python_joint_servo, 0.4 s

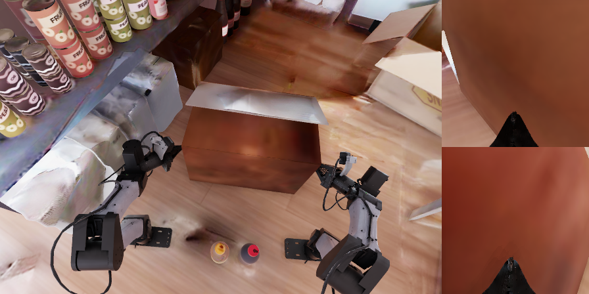R joints -32 60 29 -19 -68 -8, 270 -294 175, 70 65 -29, 39 -69 -61, 0. L joints 5 64 21 20 50 18, 301 203 169, 64 -72 -25, -74 -67 1, 0. Camera -120 29 975, 48 3 -88, 8 -100 1
right.servo_j([-0.562, 1.053, 0.514, -0.339, -1.182, -0.148])
right.gripper.move(0.000)
left.servo_j([0.093, 1.118, 0.364, 0.354, 0.881, 0.308])
left.gripper.move(0.000)

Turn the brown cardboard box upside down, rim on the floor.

right.servo_j([-0.559, 1.052, 0.511, -0.339, -1.172, -0.126])
